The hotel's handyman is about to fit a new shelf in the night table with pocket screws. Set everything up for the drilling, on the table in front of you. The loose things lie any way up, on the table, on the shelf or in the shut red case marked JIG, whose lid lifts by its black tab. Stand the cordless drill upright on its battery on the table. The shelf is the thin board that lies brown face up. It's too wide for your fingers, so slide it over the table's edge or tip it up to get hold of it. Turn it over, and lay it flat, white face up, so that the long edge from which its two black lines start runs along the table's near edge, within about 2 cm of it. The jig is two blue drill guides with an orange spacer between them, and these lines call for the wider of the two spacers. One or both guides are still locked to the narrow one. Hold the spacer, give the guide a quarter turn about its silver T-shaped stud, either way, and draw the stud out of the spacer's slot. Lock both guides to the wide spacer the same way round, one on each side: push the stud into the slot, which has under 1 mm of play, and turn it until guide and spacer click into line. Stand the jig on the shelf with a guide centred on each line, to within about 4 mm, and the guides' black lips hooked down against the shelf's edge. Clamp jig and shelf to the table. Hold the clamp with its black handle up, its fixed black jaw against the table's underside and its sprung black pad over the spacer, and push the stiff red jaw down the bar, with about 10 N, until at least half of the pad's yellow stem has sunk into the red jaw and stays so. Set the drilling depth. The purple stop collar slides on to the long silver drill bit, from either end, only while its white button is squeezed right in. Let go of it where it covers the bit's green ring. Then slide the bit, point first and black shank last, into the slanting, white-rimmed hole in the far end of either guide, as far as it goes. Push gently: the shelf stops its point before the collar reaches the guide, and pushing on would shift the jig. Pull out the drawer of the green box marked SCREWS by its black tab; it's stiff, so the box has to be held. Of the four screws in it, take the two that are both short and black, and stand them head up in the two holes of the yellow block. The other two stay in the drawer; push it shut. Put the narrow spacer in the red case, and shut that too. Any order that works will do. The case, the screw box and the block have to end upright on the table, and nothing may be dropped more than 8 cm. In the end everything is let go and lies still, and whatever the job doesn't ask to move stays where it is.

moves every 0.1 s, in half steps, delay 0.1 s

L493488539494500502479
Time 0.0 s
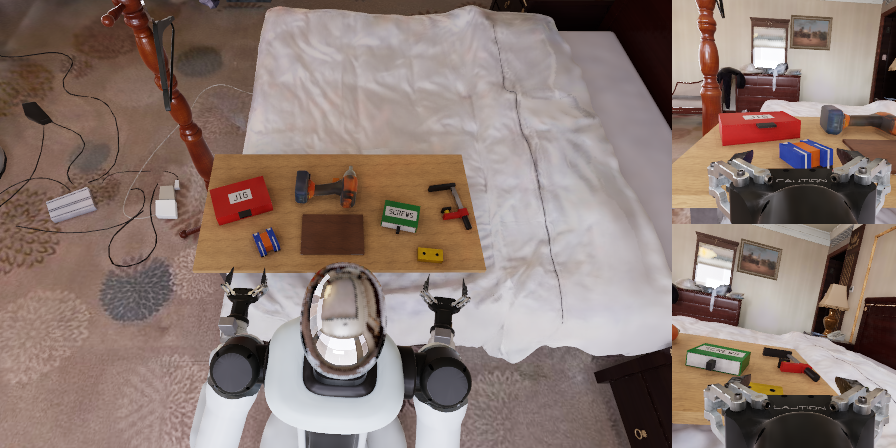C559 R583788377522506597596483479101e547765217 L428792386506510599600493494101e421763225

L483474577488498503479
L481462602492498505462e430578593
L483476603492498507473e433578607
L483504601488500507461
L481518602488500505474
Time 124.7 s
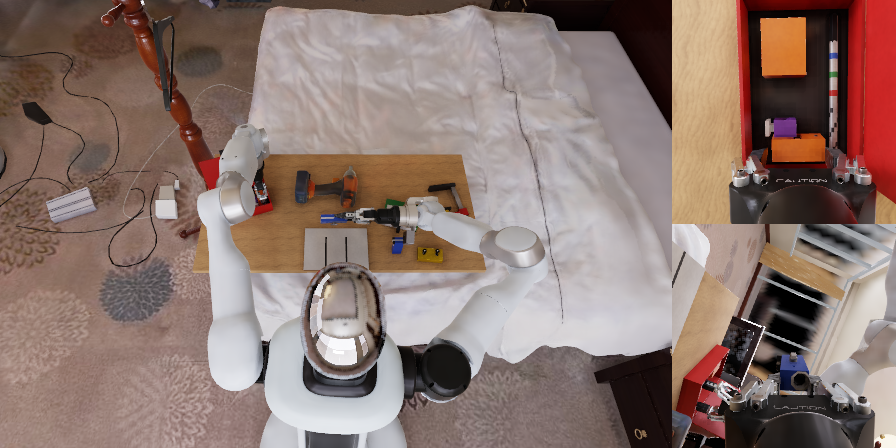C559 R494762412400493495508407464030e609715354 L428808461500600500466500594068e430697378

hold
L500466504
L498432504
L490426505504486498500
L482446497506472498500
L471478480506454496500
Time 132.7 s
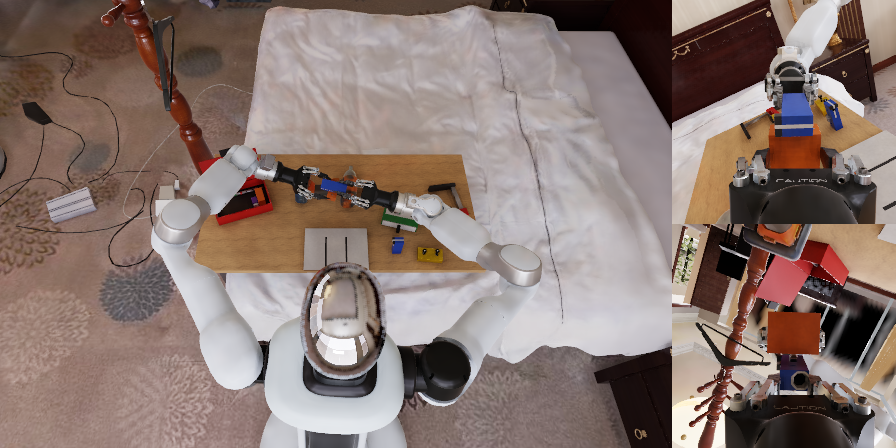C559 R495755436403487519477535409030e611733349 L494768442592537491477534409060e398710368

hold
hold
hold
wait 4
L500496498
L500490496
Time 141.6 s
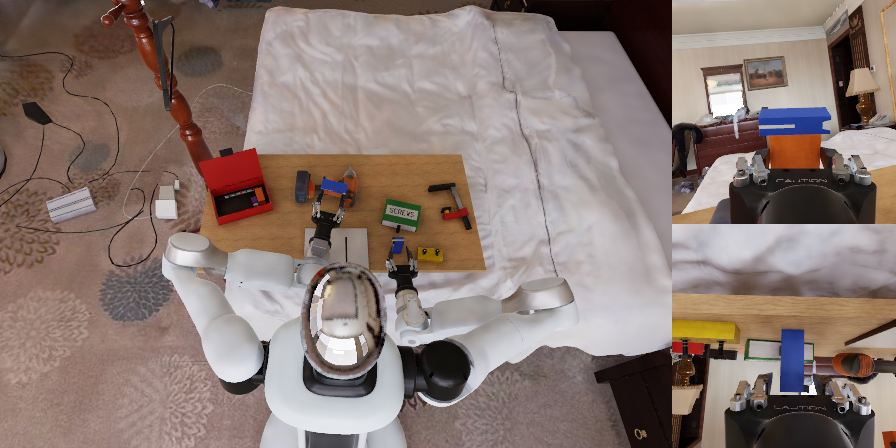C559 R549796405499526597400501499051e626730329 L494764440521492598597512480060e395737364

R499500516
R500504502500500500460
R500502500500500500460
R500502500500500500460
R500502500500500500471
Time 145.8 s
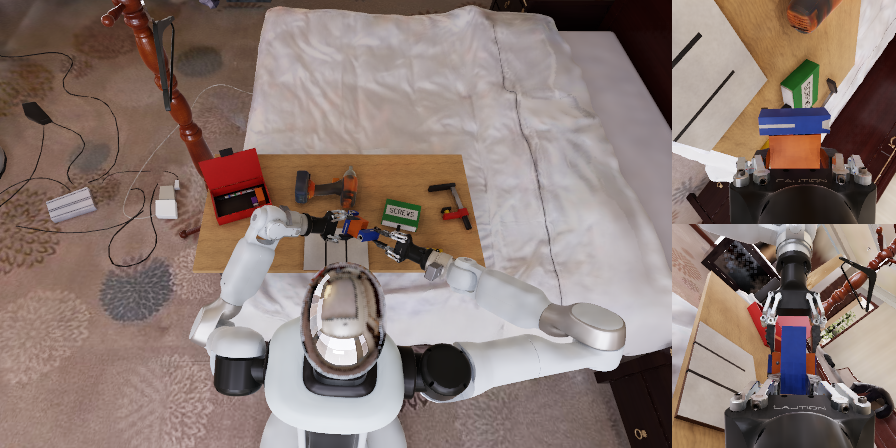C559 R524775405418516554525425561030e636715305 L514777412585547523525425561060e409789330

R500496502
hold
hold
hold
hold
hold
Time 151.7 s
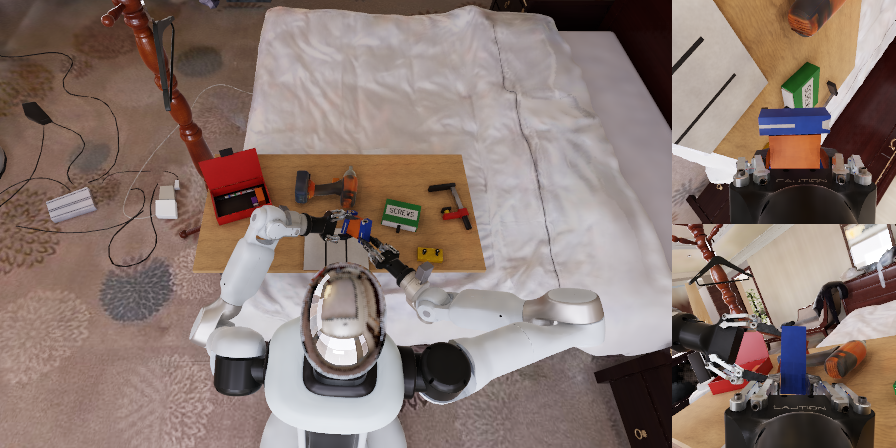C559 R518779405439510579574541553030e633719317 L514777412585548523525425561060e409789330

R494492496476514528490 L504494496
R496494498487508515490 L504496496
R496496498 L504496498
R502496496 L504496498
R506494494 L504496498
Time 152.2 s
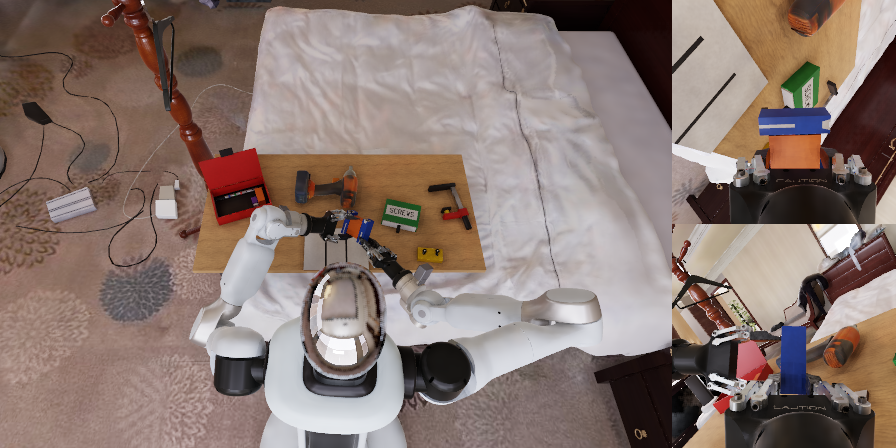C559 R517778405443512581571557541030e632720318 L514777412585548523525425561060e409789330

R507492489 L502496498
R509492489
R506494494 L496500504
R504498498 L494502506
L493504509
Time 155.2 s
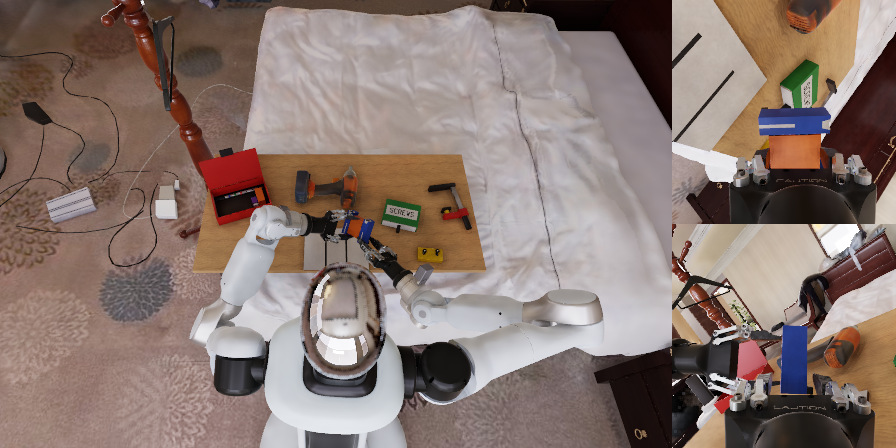C559 R518778404443512581571557542051e633720317 L514777412585547523525425561060e410789330

R572506469493502492500 L452486507554526522490
R590514500491504485500 L452484505554528522490
R602514527493506482500 L456484507550526521490e428444507
R599516535493506480500 L458486507545524519490e422438503
R589512538493506482500 L460494503541522519490
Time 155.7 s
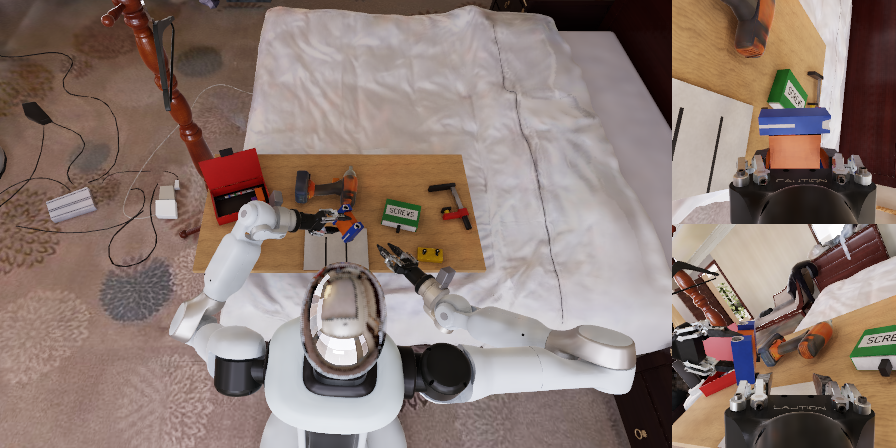C559 R533781399444521580576553538051e637716293 L505773413583550524548414516060e398781332

R581510535495506484500 L468494502537520518490
R576510533495504484500 L470490502533520516490e372334507
R574512531495504484500 L462498503533520520490e378304504
R576510533495506486500 L458506503534520522490
R576512531493506484500 L464504500533520520490
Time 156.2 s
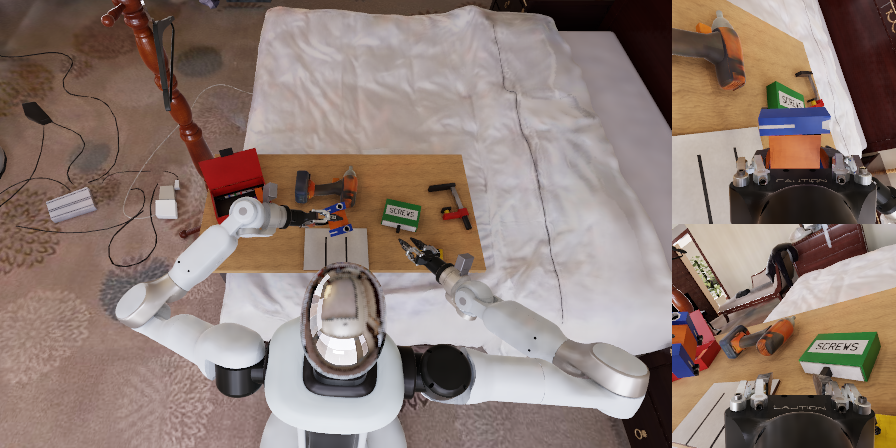C559 R552785406451535580584543533051e637715282 L498769414581553526559423476060e374752332

R587512534493504482500 L460498501535522520490
R593512536493504482500 L460496501540526521490
R603518539493506480500 L456492503544528523490
R605518541493506478500 L456492503544530523490
R607520543490506477500 L454488503546532523490
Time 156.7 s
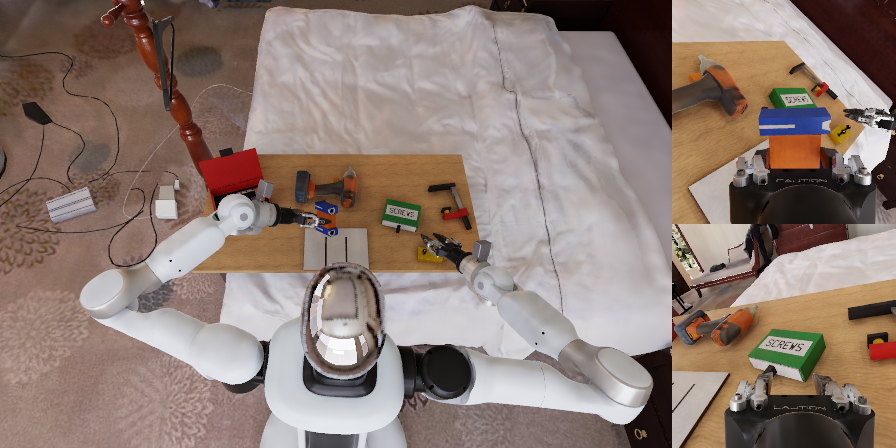C559 R572790413459548578590532528051e637715280 L489768414577558528560449439060e365725330

R607518545490506477500 L452486507548532525490
R609518545490506477496 L453486509548532523490
R611520543491506479500 L455482509548534523490
R611520543491504479500 L453484509546534525490e492474476
R611520543490504477500 L453482511546534525490e492474476
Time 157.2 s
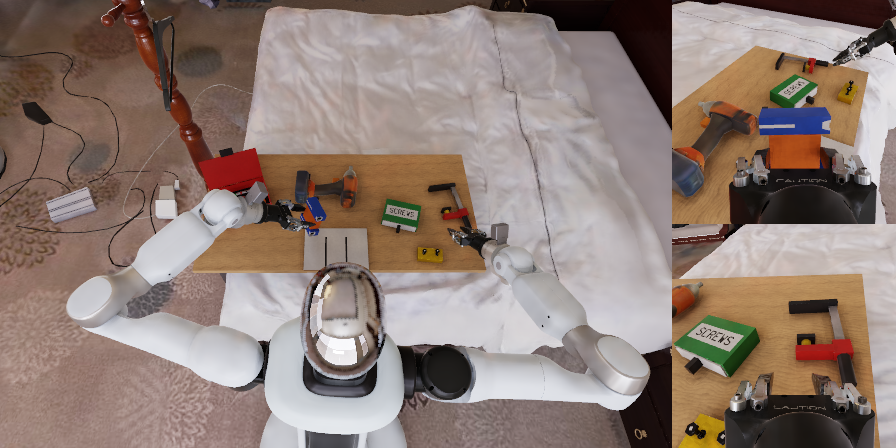C559 R601797424475564573597514521048e637715286 L477764414573562529538499408060e363719323

R587512534493506482500 L451484509546534525490
R560506524495504488500 L451486509546534523490
R529502510498502494500 L453484509544536525490
R512498505 L453484509544536525490
R502498502 L453482511544536525490
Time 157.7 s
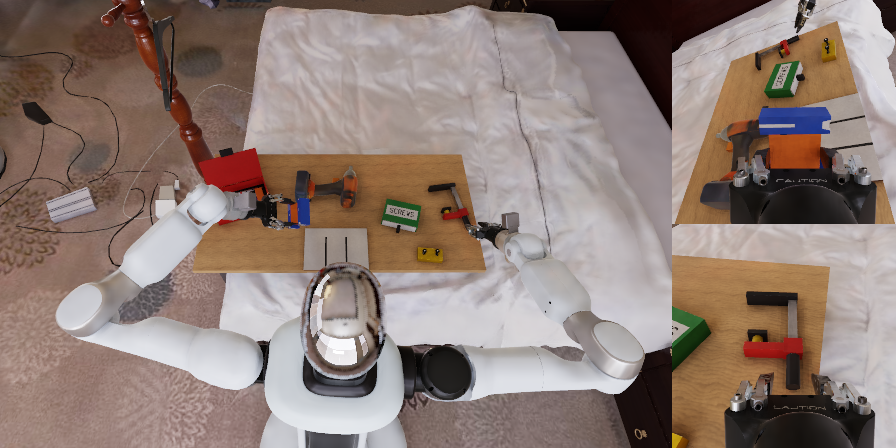C559 R616800429484570570598504519048e637714293 L466761415568566531501542409060e361716318

L451482511544536525490
L453480511544538525490
L453482511542538525490
L457484509542540525490
L462486507540540525490
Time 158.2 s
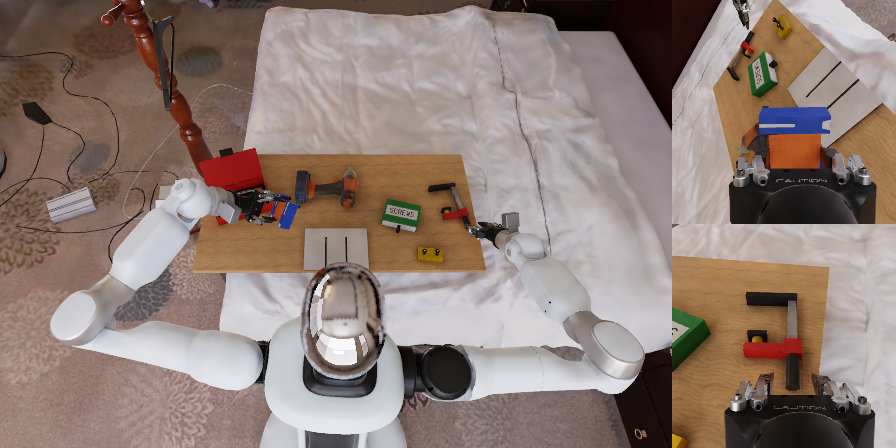C559 R616800430484570570598504519048e637714293 L455758416564569533459567439060e360716314

L476494504534536522490
L490500501527534516490
L504508498521532513490
L512512497517528511490
L516514495513524509490
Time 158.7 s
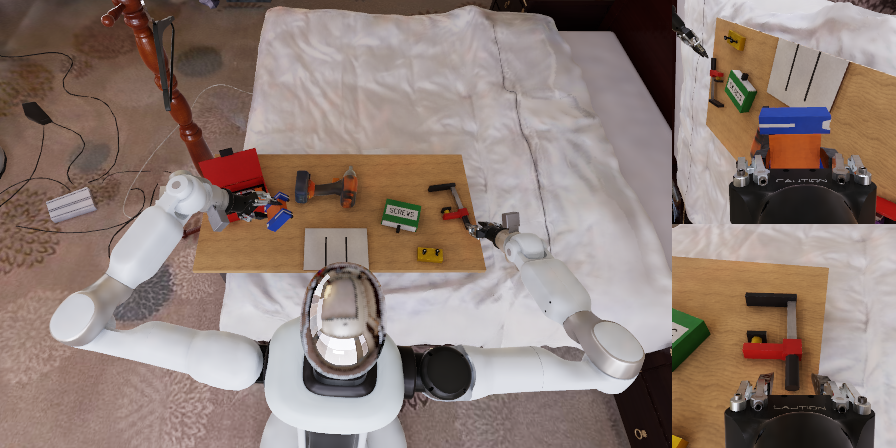C559 R616800430484569570598504518048e637714293 L451758415562572531434570472060e360716314

L516514495511520507490
L516512495506516506490
Re500490504 L516512495506514504490
Re500490504 L514512495506514504490
L514514493504516504490e503478508
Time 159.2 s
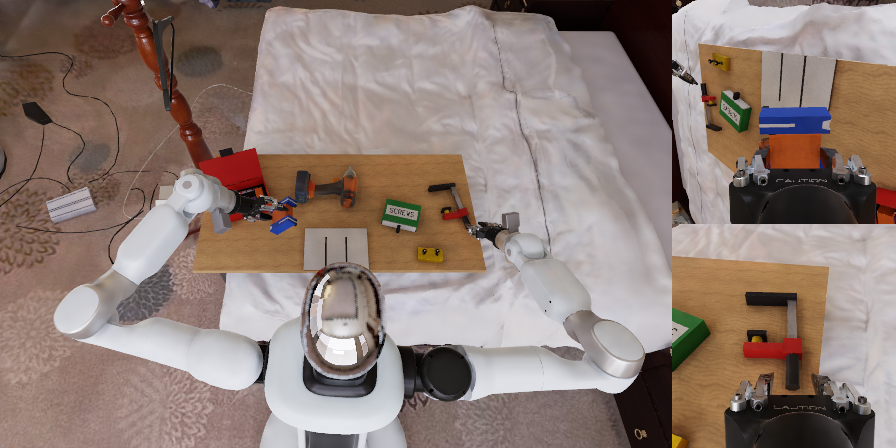C559 R616800429484570570598504518048e637713293 L455762414562574527425566492060e361715317

L522512493506512506490e504456506
L512506493504508504490
L502506494
hold
hold
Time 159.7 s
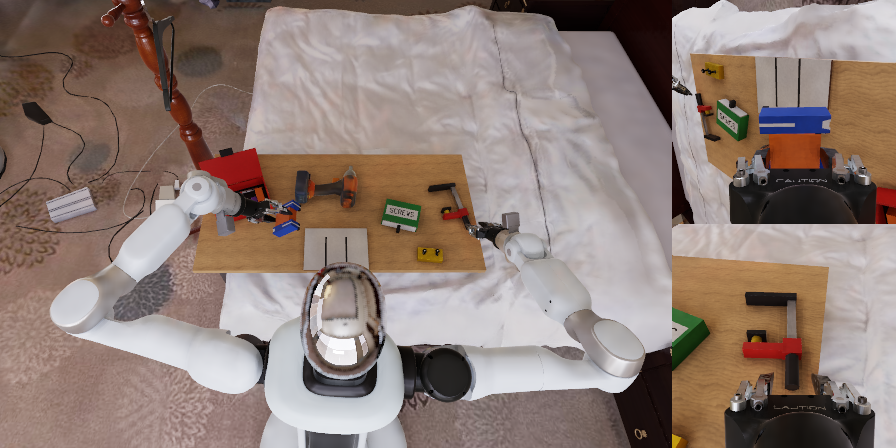C559 R616800430484570570598504518048e637713293 L457764413561575526423564498060e362709318

hold
L502498500
hold
hold
hold
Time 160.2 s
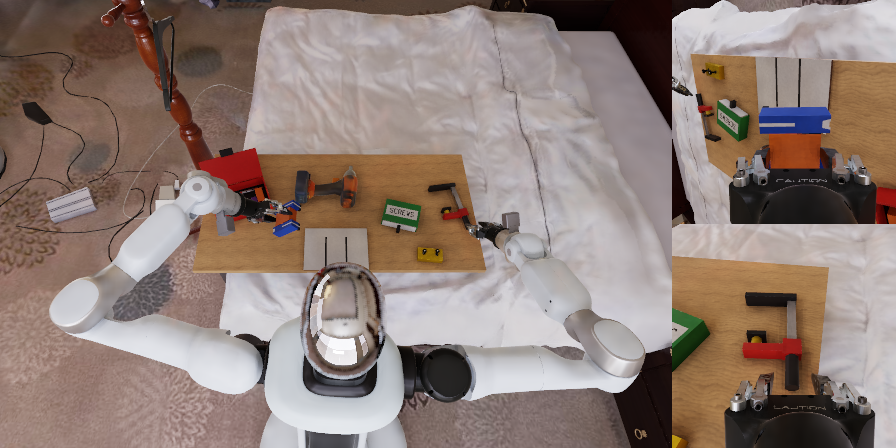C559 R616800430484570570598504518048e637712293 L458764413562575526423564498060e362707319

hold
L512508495504512504490
R502500500 L521518491509522507490
L525522484507528510490
L505530488509528515490e558350528
L499536490511530519490e550404531
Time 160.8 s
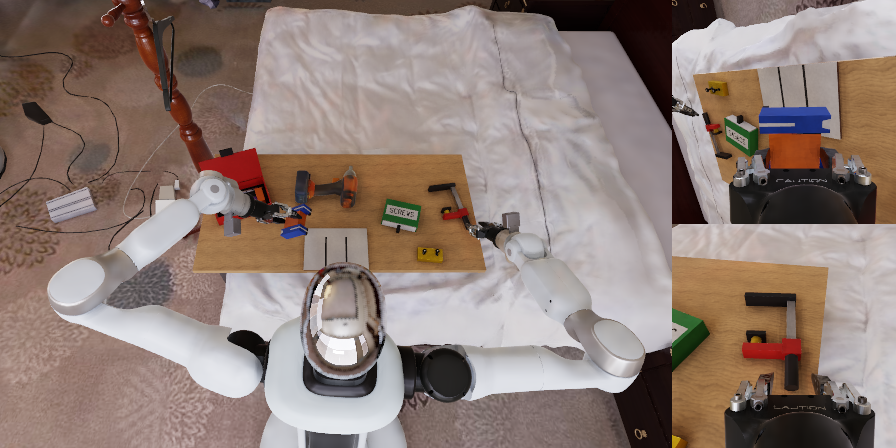C559 R616800430484570570598504518048e637712293 L465766411563575521422562514060e367691323

L515536489511532517490
L533536486513538515490
L541538483515544515490e544468551
L549542483517550517490e560458560
L549548481519552521490
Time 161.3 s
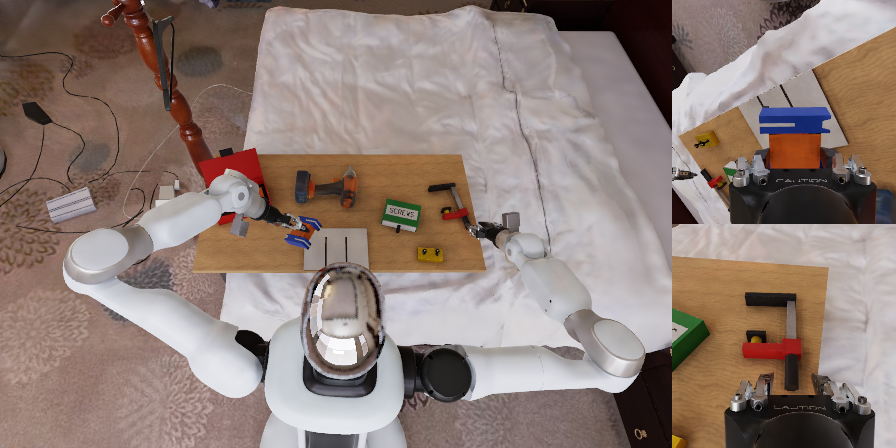C559 R616800430484570570598504518048e637712293 L471775407557582510426545549060e379677334

L551548481519554521490
L555546478519556519490e588452560
L555546478519556519490e606442559
L545550479522556523490
L547548481521554521490
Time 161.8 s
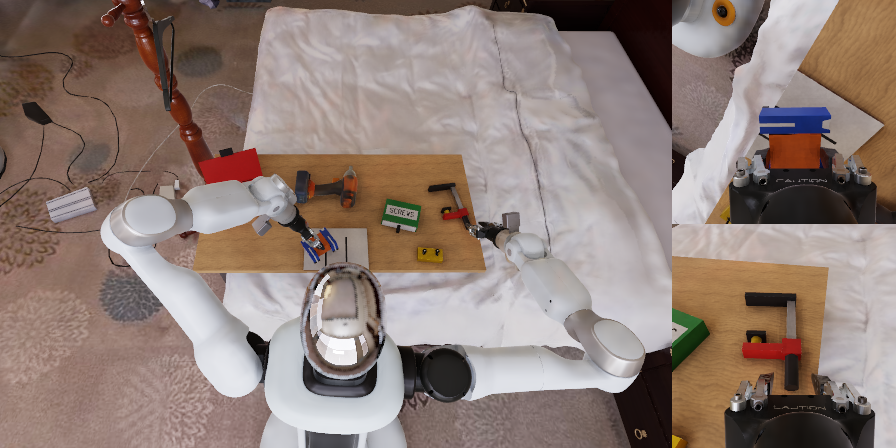C559 R616800430484570570598504518048e637712293 L484787401543590501455521587060e399668349

L555548476519556519490e605474545
L556548474519556519490e613474540
L549550477520556523490
L529530488511532513490
L512508497504510504490
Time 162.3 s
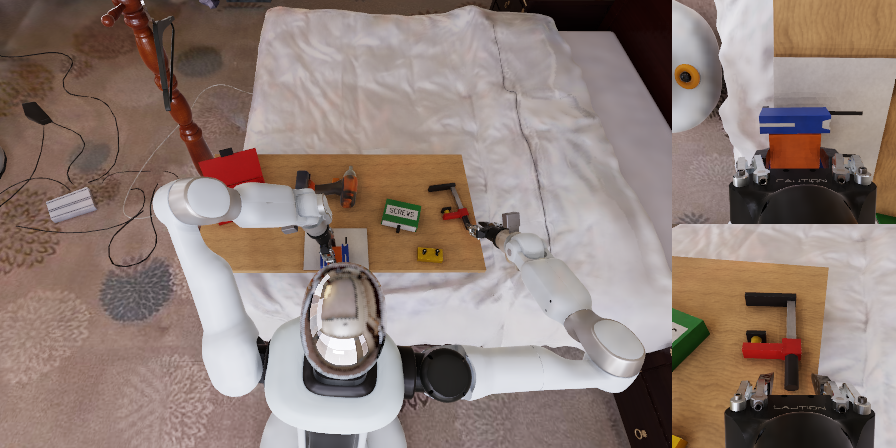C559 R616800430484570570598504518048e637712293 L497799396527596500499500600060e422663359

L497500508
L496500506
L496500504
L496498504
L498498504
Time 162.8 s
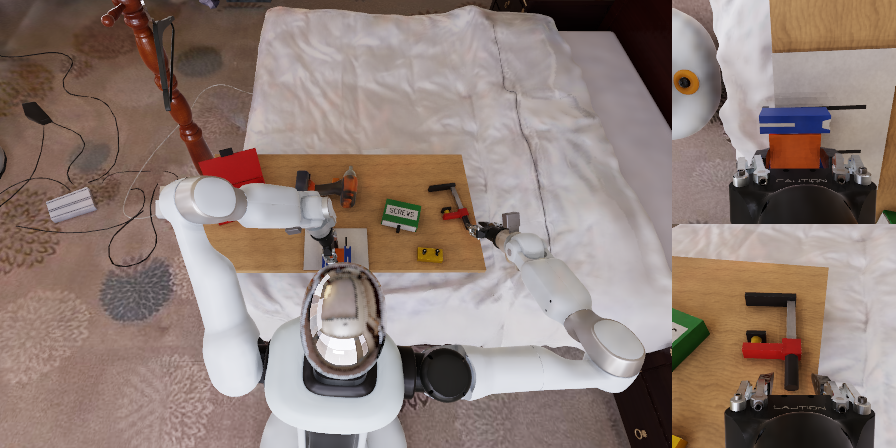C559 R616800430484570570598504518048e637712293 L498799395526596500501499600060e424663360

hold
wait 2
L500510504498498502490
L500522506498496504490
L502524506498496504490
L502520502
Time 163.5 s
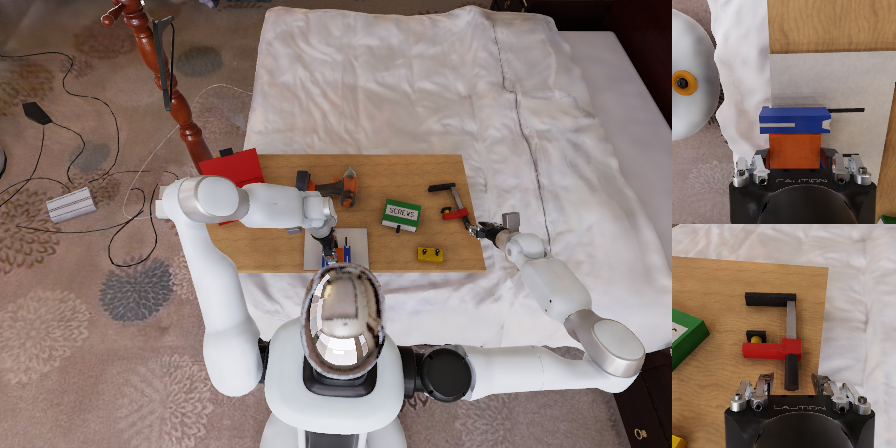C559 R616800430484570570598504518048e637712293 L497801397525597501500499600060e426664361

L500516504e487524515
L500514504e483524513
L502508506
L503502508
L500502506
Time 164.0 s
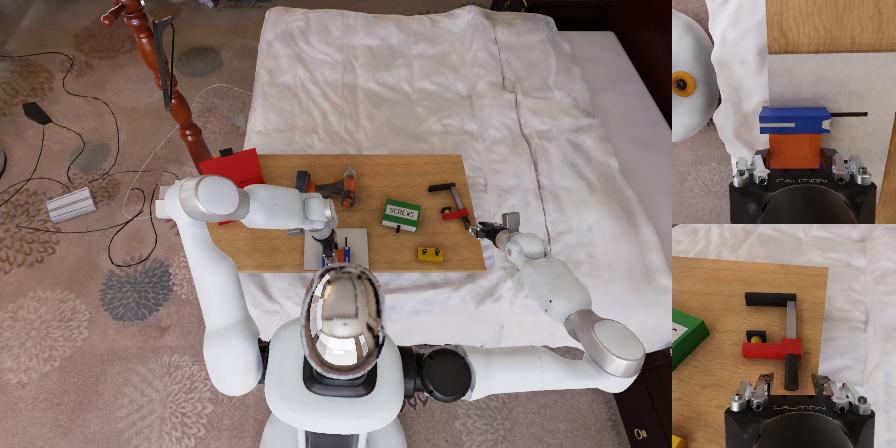C559 R616800430484570570598504518048e637712293 L497804397524597500499500600060e425668363

L500502504
hold
hold
L500502502500498500516
L500502502500498500516
L500500500500500500514
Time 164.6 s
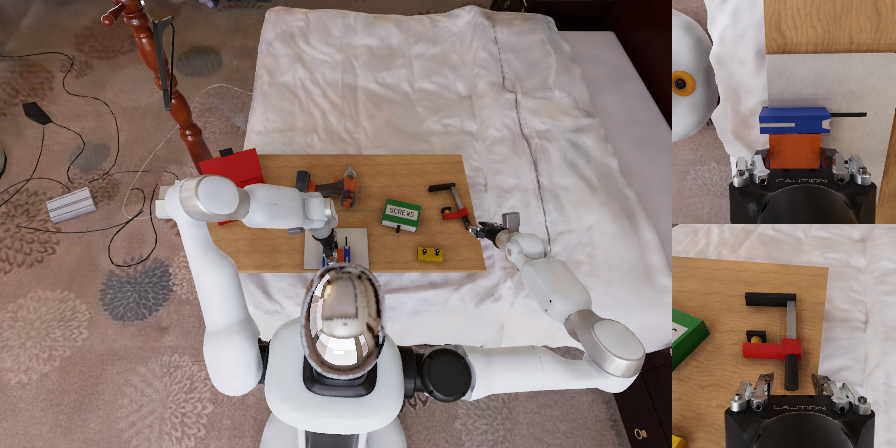C559 R616800430484570570598504518048e637712293 L498804398524597501499500600065e425668364

L500500498498500500505
hold
hold
hold
hold
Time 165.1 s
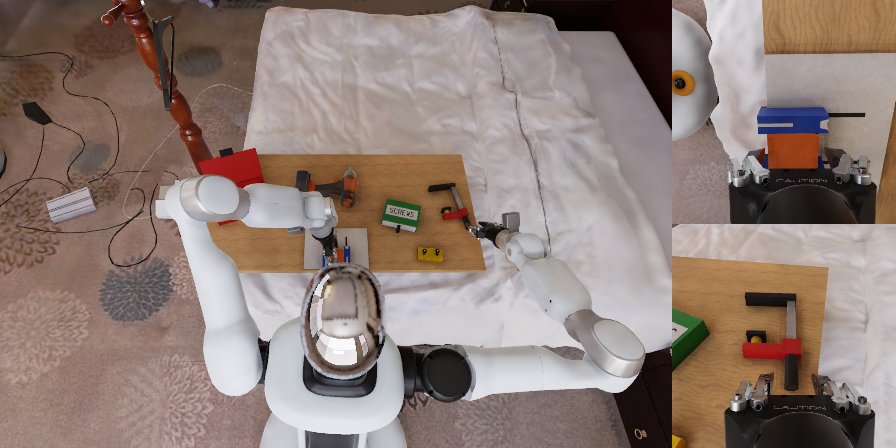C559 R616800430484570570598504518048e637712293 L498804398524597500498500600075e425668364

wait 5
R495520522502500502500
R489542545
R487554541
R492546535
R497528518
R499516508
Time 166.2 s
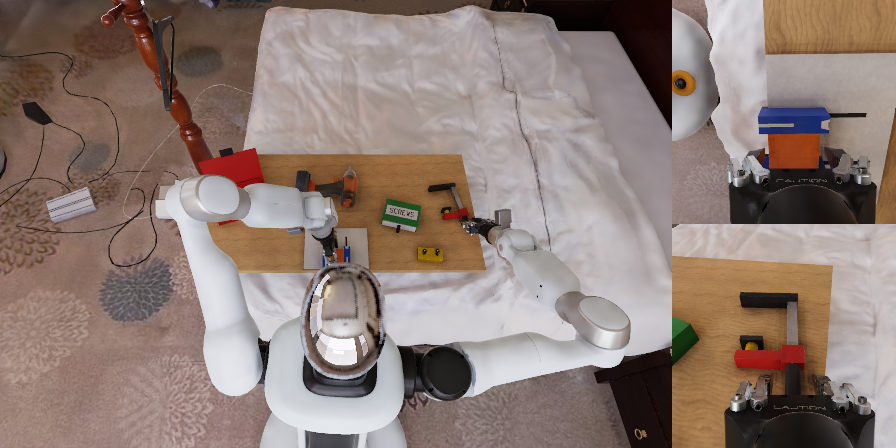C559 R614808438483568571598505519048e636711306 L498805398524597500499500600075e425668364

R500508502498500500460
R498506500498498500460
R498504498500498500463
R498504498500500500481
R498504498500500500481
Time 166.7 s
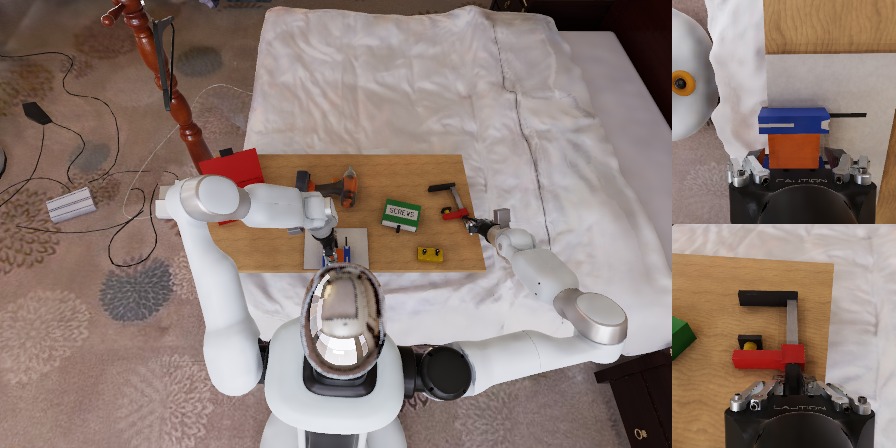C559 R614809439483569571598504519020e635711308 L498805398524597500499500600075e425668364

R498504498498500500481
R498504498
hold
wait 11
R500470498 L496470498
R500436498 L490440499
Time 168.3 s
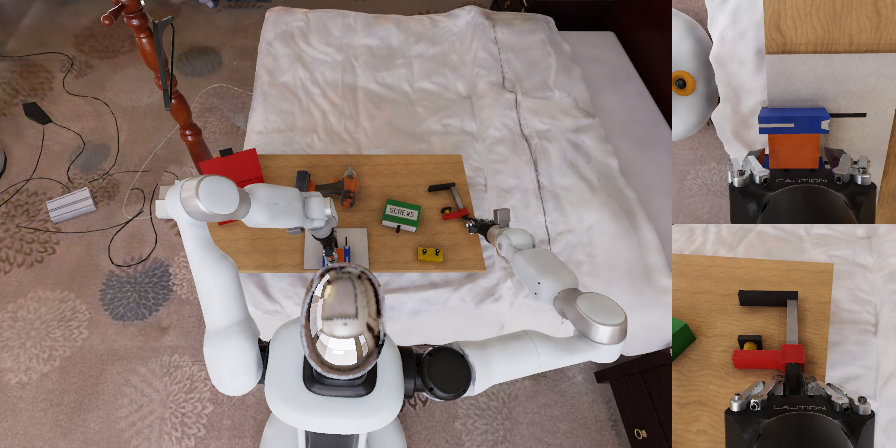C559 R614809439483569570598505519020e635711307 L497804398524597500499501600075e424667363

R486404499512492497490 L488420503502504494494
R470384502524484492490 L488422499501508488494
R449388485531474486490 L488432495496516472472
R436388478537466481490 L489442491493526460475
R428388473539464479490 L486448495493526456460e414530474
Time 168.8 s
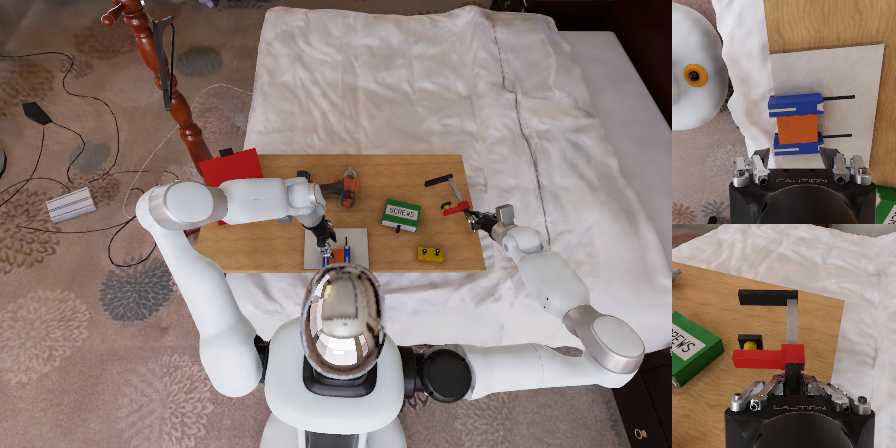C559 R608789435479562575594492533020e637712293 L495787396537593494509503600057e413663354

R428388473539466479490 L490446497493526454472e429536481
R426388469537466477490 L486450497493526454460
R426390467536468471490 L484452499493526456472
R425390465536470466490 L490472503496514474485
R421394461534472464490 L497490510501502492500
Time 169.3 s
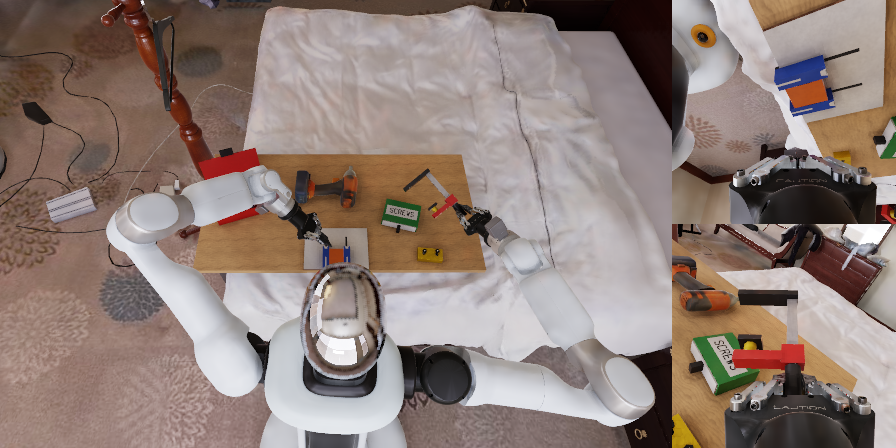C559 R592767426468546583575458552020e636718276 L493774393565571475534502594000e396673351

R417402456531474460490 L502496502
R413410452531474456490
R404426444527466456490
R402440438523460456490
R408462438523454458490
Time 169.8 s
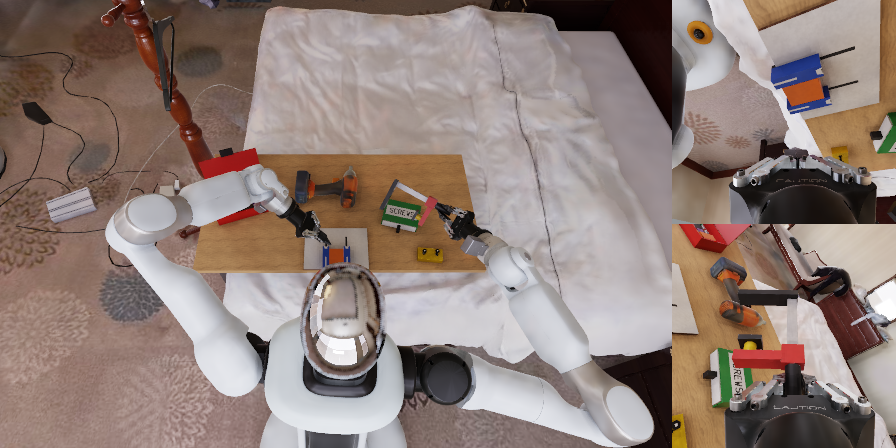C559 R573750415464540584541426553020e634723267 L493774394567570475534501594000e395674352

R414476442523452460490
R426496445522452462490
R432504448524452464490
R441512452526454464490
R443516452526454466490
